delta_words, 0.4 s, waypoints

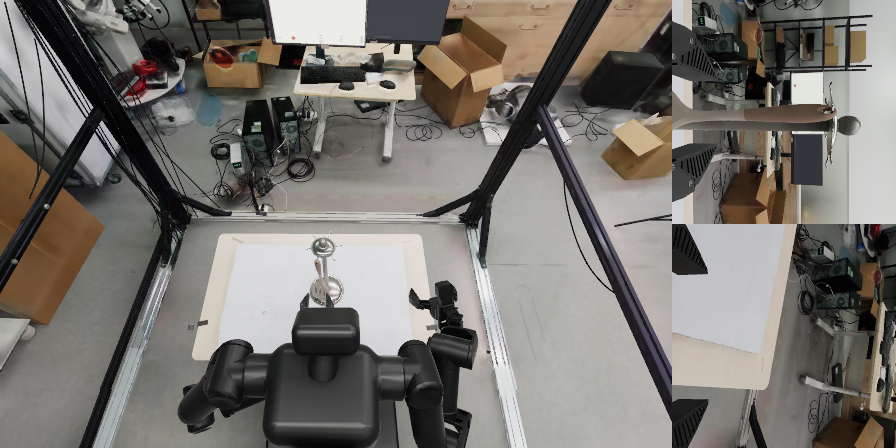R 317 1218 537, -17 59 79, 97 -2 23, 108. L -79 1188 483, 3 7 100, 100 0 -3, 60. Camera 1451, -1 83 56, 100 1 0

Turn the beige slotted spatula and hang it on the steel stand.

done
